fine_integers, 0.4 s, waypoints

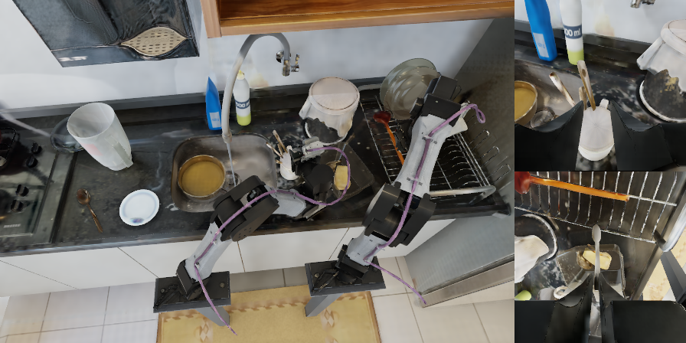R 285 -410 257, 31 -32 -90, -95 -20 -25, 7. L 367 -124 168, 96 26 3, 26 -96 6, 33. Camera -196 34 983, 52 -3 -85, -9 -100 -2
28480,-41019,25691,22913,-19635,7012,682,36715,-12403,16810,-20665,-3439,-21409,3262

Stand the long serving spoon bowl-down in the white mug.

28476,-41015,25690,22902,-19651,6981,0,31765,-5293,23093,-21021,-3524,-21220,3296
